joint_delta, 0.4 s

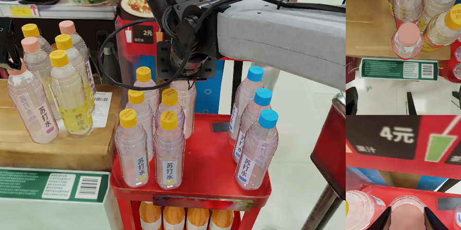R joints 35 97 83 -37 22 25, 405 -29 207, 70 2 -72, 3 -100 0, 30. L joints 13 78 98 -83 7 12, 281 278 306, 47 -1 -88, 1 -100 1, 98. Camera -85 1 551, 72 -2 -70, -1 -100 1

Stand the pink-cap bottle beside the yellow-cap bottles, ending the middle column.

R530524532532547537488 L500500500500500500501
